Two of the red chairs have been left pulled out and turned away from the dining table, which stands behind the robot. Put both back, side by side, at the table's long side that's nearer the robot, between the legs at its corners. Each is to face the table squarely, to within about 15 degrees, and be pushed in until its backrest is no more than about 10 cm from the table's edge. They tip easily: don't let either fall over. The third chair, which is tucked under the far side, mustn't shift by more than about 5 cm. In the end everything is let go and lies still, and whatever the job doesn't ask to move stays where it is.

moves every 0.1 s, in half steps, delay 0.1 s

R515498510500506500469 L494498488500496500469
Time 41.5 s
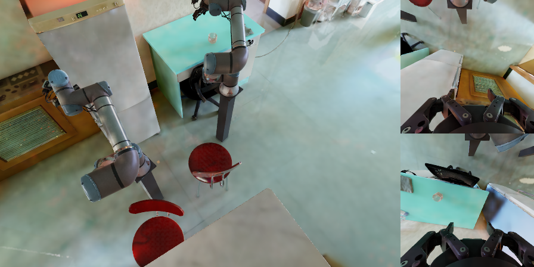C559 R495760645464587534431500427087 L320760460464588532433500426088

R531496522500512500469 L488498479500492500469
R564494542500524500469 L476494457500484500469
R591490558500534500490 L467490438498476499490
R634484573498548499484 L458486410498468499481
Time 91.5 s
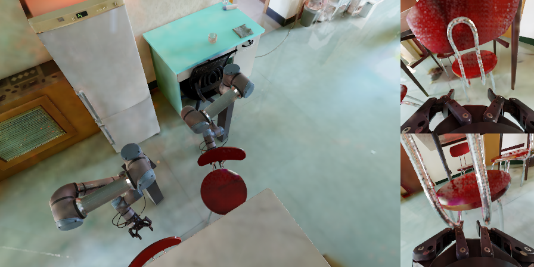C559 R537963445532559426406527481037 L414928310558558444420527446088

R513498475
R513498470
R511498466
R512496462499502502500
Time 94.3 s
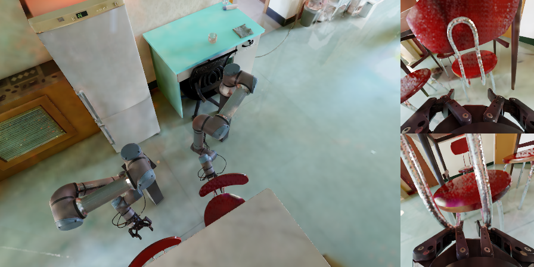C559 R537964392541559430409527470037 L414928310558558444420527446088

R478492409499486502500
R481494409499486502500
R487496410500486500500
R491498411500486500500
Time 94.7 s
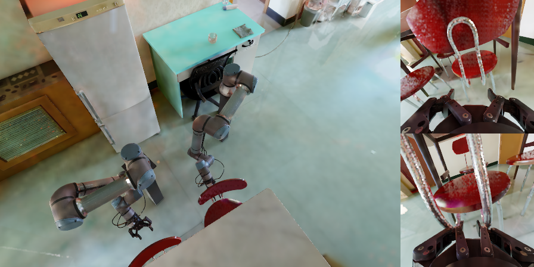C559 R534963380545559433411526464037 L414928310558558444420527446088

R494498411500488500500
R498498411500488500500
R501498411500488500500
R503498412500488500500
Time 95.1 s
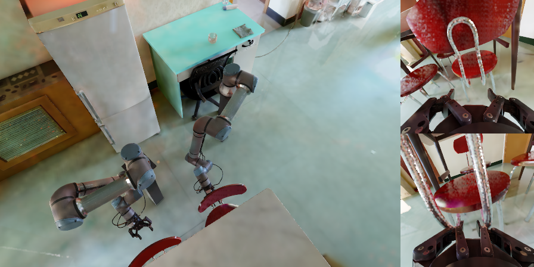C559 R533963369548559435413527459037 L414928310558558444420527446088

R504500413498490499500
R508500415498490499500
R508498425497492501500
R508498435499492502500
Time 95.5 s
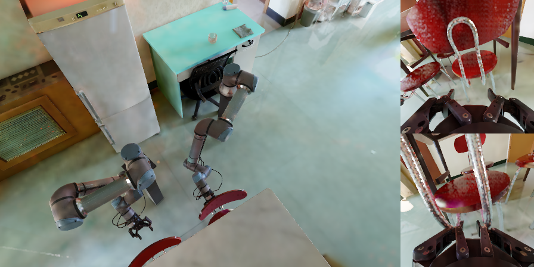C559 R533963360551559437414527456037 L414928310558558444420527446088

R506498456
R505498472
R501500484
R501500491
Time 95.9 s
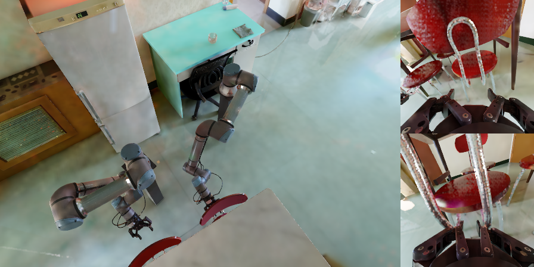C559 R534963353552559438416527453037 L414928310558558444420527446088

R501500496
hold
hold
hold
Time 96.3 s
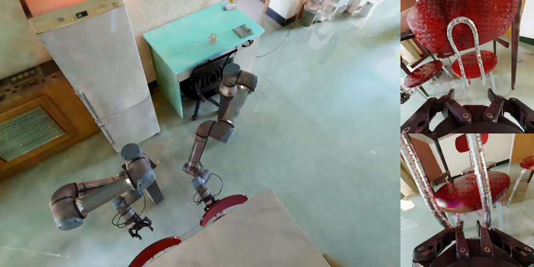C559 R534963352553559439416526453037 L414928310558558444420527446088

hold
R494494515
R488488528
R475474551
R461458568
R453430579500500500540
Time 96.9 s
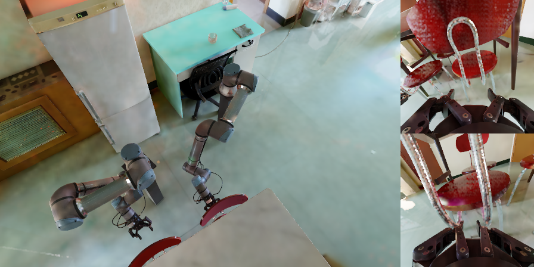C559 R533962355553559439416526453037 L414928310558558444420527446088

R450404587498500499540
R450376590498500499540
R451354592498502499540
R455354586500502500536
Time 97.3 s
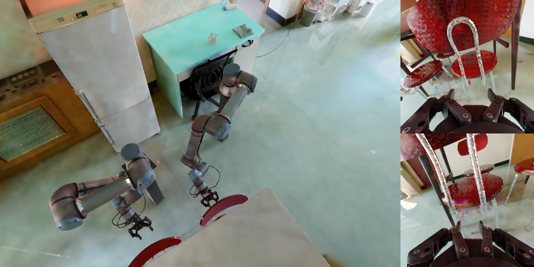C559 R528953365553559439416527453058 L414928310558558444420527446088

R458358578500502500521
R467382562500500500510
R473406549500500500510
R482436534
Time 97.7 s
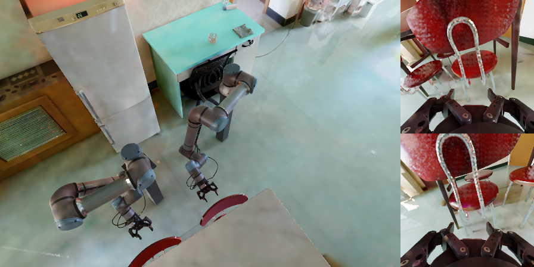C559 R523937374553559439416527453086 L414928310558558444420527446088

R488460521
R492476512
R495486507
R496492502
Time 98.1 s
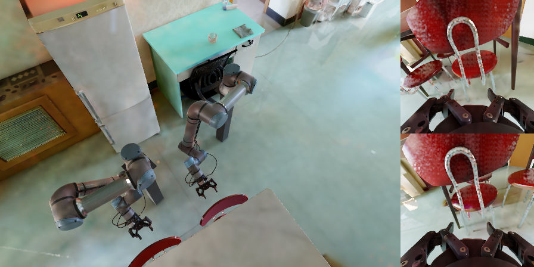C559 R521931377553559439416527453087 L414928310558558444420527446088

R497496501
hold
hold
hold
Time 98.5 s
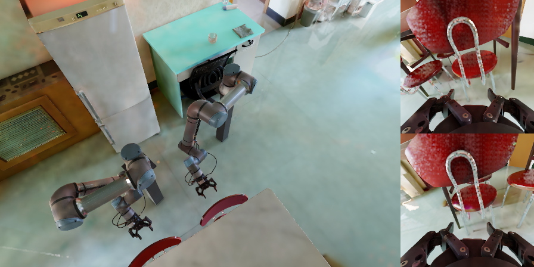C559 R521930377553559439416527453087 L414928310558558444420527446088

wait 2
R503504499
R503506502
R503504502
R503502502
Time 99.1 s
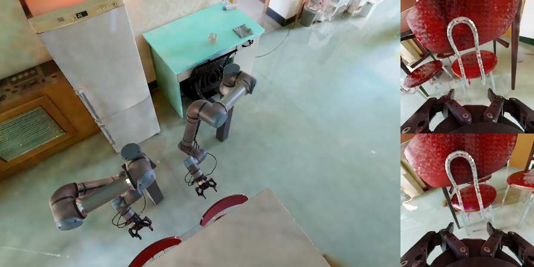C559 R521930377553559439416527453087 L414928310558558444420527446088

hold
hold
hold
hold
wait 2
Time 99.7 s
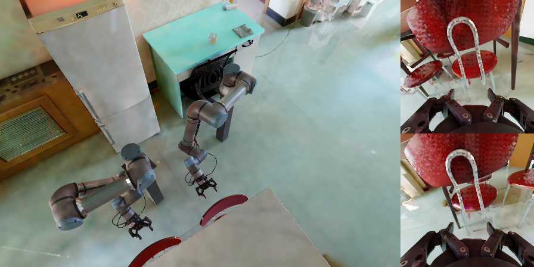C559 R521930377553559439416527453087 L414928310558558444420527446088

hold
hold
hold
hold
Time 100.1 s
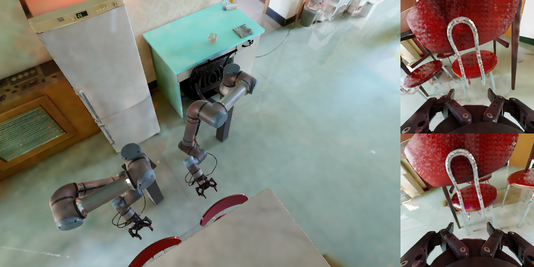C559 R521930378553559439416527453087 L414928310558558444420527446088

hold
hold
hold
hold
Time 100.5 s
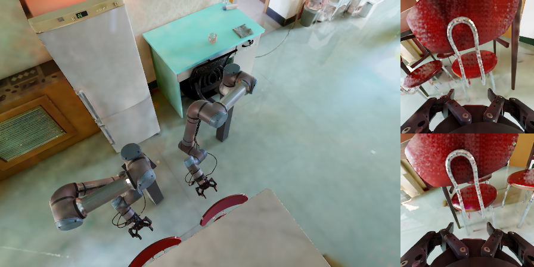C559 R521930377553559439416527453087 L414928310558558444420527446088

hold
hold
hold
hold
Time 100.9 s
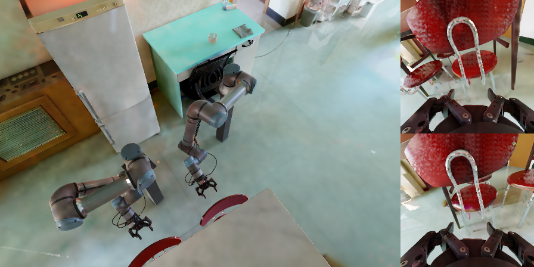C559 R521930377553559439416527453087 L414928310558558444420527446088

done
